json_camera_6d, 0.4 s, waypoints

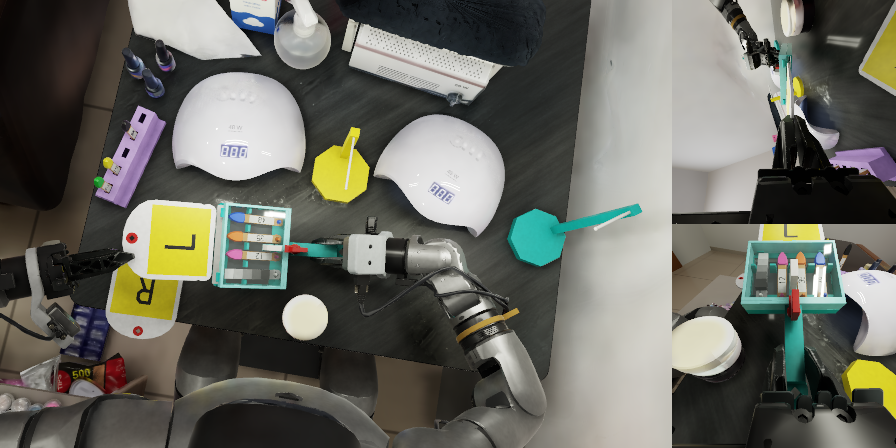R -24 38 804, -92 -5 39, 7 -100 3, 18. L -262 41 703, 91 -18 37, -38 0 92, 3. Camera 859, 11 -13 -99
{"right": {"position": [-0.024, 0.038, 0.804], "rotation": [-0.392, -0.057, -0.918, 0.065, -0.997, 0.035], "gripper": 0.018}, "left": {"position": [-0.262, 0.041, 0.703], "rotation": [0.167, 0.984, 0.068, -0.380, 0.000, 0.925], "gripper": 0.003}}

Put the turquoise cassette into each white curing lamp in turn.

{"right": {"position": [-0.024, 0.038, 0.804], "rotation": [-0.391, -0.056, -0.919, 0.065, -0.997, 0.034], "gripper": 0.000}, "left": {"position": [-0.254, 0.043, 0.708], "rotation": [0.165, 0.984, 0.067, -0.379, 0.001, 0.925], "gripper": 0.000}}
